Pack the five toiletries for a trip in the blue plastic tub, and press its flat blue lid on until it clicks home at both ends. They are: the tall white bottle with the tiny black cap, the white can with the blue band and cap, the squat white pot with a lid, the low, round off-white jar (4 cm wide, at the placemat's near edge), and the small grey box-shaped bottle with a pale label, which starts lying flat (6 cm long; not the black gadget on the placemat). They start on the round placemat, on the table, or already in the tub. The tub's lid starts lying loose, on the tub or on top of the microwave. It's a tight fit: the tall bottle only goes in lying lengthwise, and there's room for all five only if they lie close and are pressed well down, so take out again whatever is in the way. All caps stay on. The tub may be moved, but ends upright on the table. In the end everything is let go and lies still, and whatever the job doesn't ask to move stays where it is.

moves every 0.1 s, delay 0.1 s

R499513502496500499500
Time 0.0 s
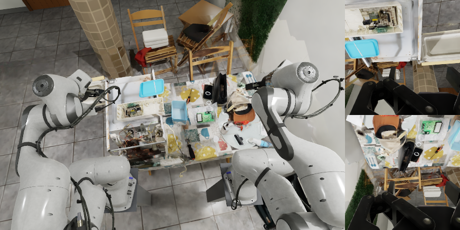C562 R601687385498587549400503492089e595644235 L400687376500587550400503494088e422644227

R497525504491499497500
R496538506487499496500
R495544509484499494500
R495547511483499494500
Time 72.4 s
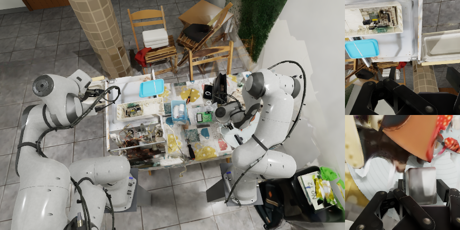C562 R606828401540590518542500409057e605662368 L400687376500587550400503494088e422644227

R501500499500500500460
R501500499500500500460
R501500499500500500460
R500500499500500500460
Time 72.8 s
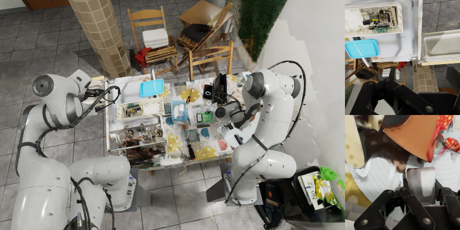C562 R606828401540590519542500409046e605662368 L400687376500587550400503494088e422644227

hold
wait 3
R500487499
R500474499
R499460499500501500490
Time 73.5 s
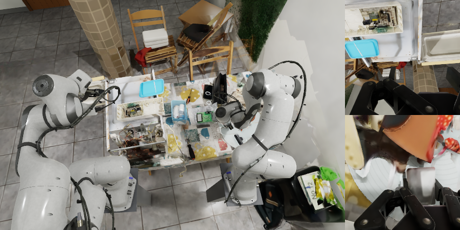C562 R606828401540590519542501409045e605661367 L400687376500587550400503494088e422644227

R498446500500502500490
R490439502500507500490
R484436503500512500490
R475443505500518501490
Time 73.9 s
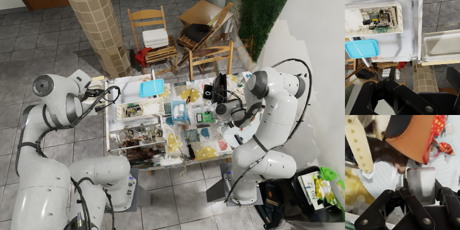C562 R604817402540590516535501406045e604653363 L400687376500587550400503494088e422644227

R470451505501522501490
R468459505501524500490
R468464505500525499490
R468466505500526499490
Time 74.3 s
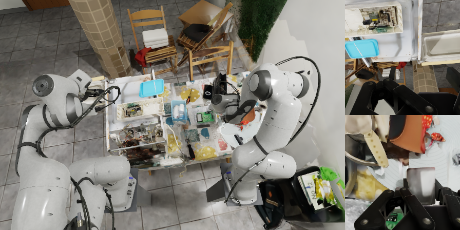C562 R594807404540592507511503401045e601646358 L400687376500587550400503494088e422644227

R468467508500526499490
R468467511501526499490
R467467512501527500490
R466468512502528500490
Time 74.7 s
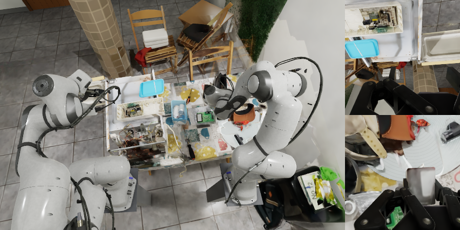C562 R584801406539592496484502401045e598644356 L400687376500587550400503494088e422644227

R465468511502528500490
R465469510501528499490
R464469510501528499490
R463471509500528500490
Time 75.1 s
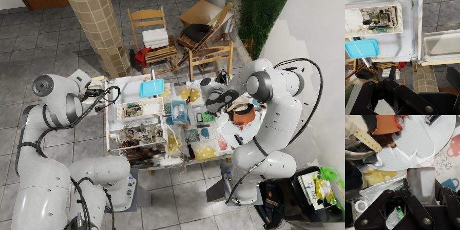C562 R574795408534593486456503410045e595643356 L400687376500587550400503494088e422644227

R461473509500528500490
R461476508499528501490
R459479507499528501490
R457484506498529502490
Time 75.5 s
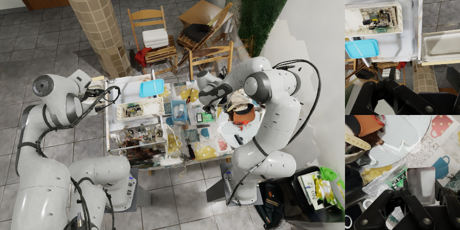C562 R564789410528594479433503426045e593643356 L400687376500587550400503494088e422644227

R456488505498529503490
R454493504497529503490
R454495503496528504490
R452498503495528504490
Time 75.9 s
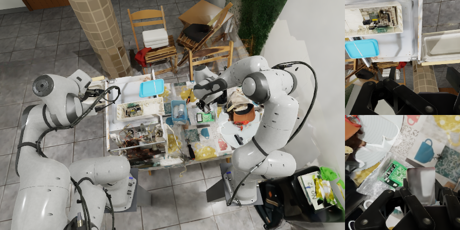C562 R553787411518594472415500448045e591645357 L400687376500587550400503494088e422644227

R451499503495528504490
R450501503495528505490
R450501502495528505490
R449502502495528505490
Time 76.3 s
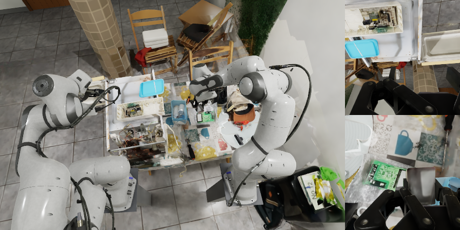C562 R543788412507594466405496470045e590648360 L400687376500587550400503494088e422644227

R448503504496528505490
R444504506497525505490
R442505507497522505490
R443505508498516504490
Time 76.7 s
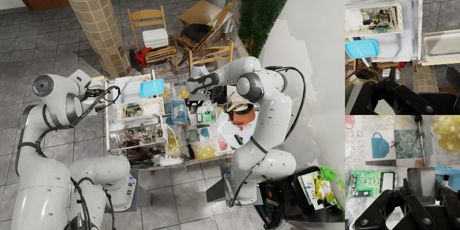C562 R529790411493592462400492498045e587652363 L400687376500587550400503494088e422644227

R448505509499511503490
R454504509499507503490
R466502508499505503490
R471501508499503502490
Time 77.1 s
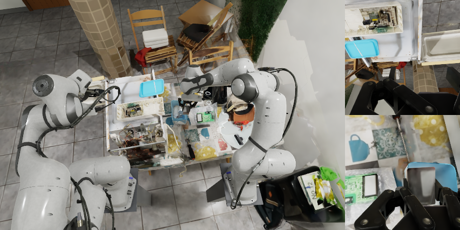C562 R519793412489592462401490506045e584656365 L400687376500587550400503494088e422644227

R475500507500503502490
R475499506
R476498505
R477498504
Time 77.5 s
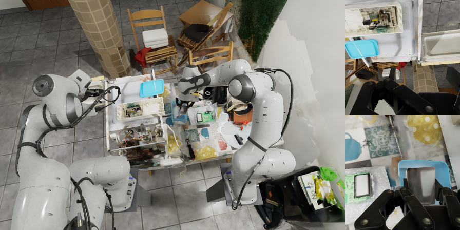C562 R514794414488592463401490507045e582659366 L400687376500587550400503494088e422644227

R479498504
R480499504
R480499504
R483498504
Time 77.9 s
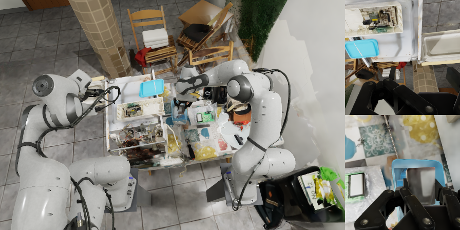C562 R511794414487592463401489508045e580660367 L400687376500587550400503494088e422644227

R486497503
R489497502
R491496502
R491496501
